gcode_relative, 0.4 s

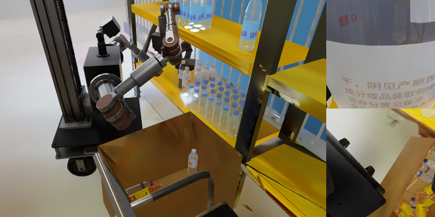R 309 6 776, 9 11 -99, 76 -65 0, 65. L 480 283 548, -36 -91 -21, -93 37 -1, 58. Camera 109 -1308 1332, 11 82 -56, 99 -14 0

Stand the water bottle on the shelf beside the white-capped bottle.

T1 G91 G1 X0.0 Y0.0 Z0.0 A0.0 B0.0 C0.0 S66.1
T2 G91 G1 X2.8 Y1.3 Z-8.0 A0.0 B-0.1 C0.5 S18.4
